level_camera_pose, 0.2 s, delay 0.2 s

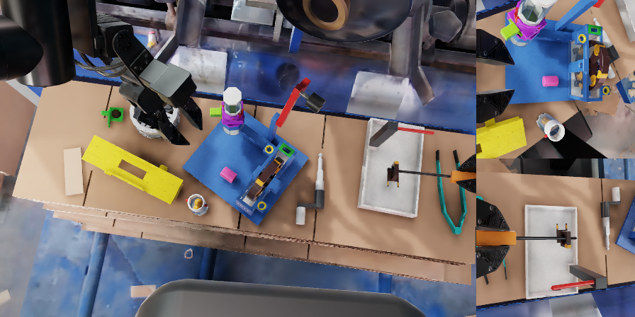R 409 715 150, -33 94 6, 20 1 98, 19. L -93 736 241, 37 88 -29, -61 0 -79, 32. Camera 773, 0 97 25, 100 0 0
R602679288467594506520501598019 L477684310537588471439500421032

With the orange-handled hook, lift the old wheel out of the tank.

R604680288468595505519501598005 L477684310537588471439500421033
